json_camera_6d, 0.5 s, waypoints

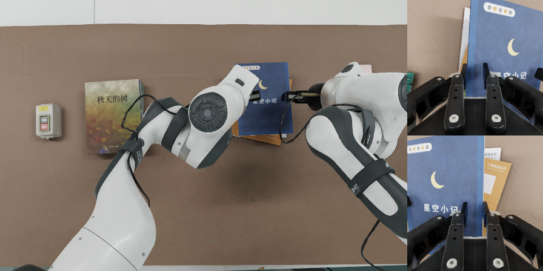R 257 -114 781, -33 -13 94, 94 -2 33, 26. L 109 -113 776, 30 -21 93, 93 -14 -33, 26. Camera 861, 0 -11 -99
{"right": {"position": [0.257, -0.114, 0.781], "rotation": [0.027, -0.991, -0.129, 0.945, -0.017, 0.327], "gripper": 0.026}, "left": {"position": [0.109, -0.113, 0.776], "rotation": [-0.201, -0.967, -0.156, 0.934, -0.142, -0.328], "gripper": 0.026}}

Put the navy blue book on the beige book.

{"right": {"position": [0.167, -0.105, 0.770], "rotation": [0.018, -0.991, -0.133, 0.927, -0.034, 0.374], "gripper": 0.026}, "left": {"position": [0.089, -0.104, 0.764], "rotation": [-0.196, -0.968, -0.155, 0.905, -0.118, -0.409], "gripper": 0.026}}
